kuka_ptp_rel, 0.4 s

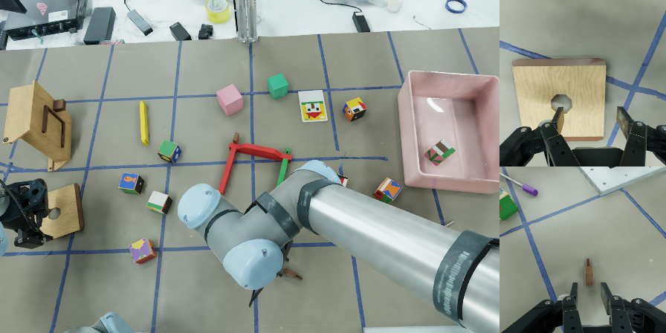R joints 129 -70 112 -103 -103 -200, 260 -62 48, -24 -47 -85, -89 45 0, 35. L joints -49 -94 -135 -40 90 113, 375 523 45, 0 0 -100, -95 -32 0, 71. Camera 177 -20 801, 41 3 -91, -2 -100 -4

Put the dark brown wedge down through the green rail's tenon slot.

R: PTP_REL {A1 -0.06, A2 0.01, A3 0.51, A4 -0.55, A5 -0.09, A6 -0.17}
R: GRIP(35.5)
L: GRIP(71.0)
